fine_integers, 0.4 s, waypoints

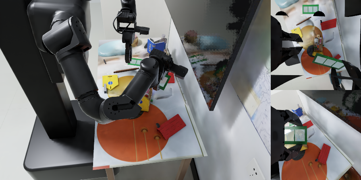R 413 -88 265, 18 41 -89, -55 -71 -44, 90. L 245 85 288, -4 -13 -99, -29 -95 13, 23. Camera 194 -895 1032, 7 70 -71, 100 -9 0
41290,-8764,26468,-25428,8367,-663,8974,24528,8526,28831,29766,-4416,-281,2339

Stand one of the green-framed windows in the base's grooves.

41292,-8729,26493,-25421,8363,-657,4904,31589,5307,34604,25021,-3285,111,2424
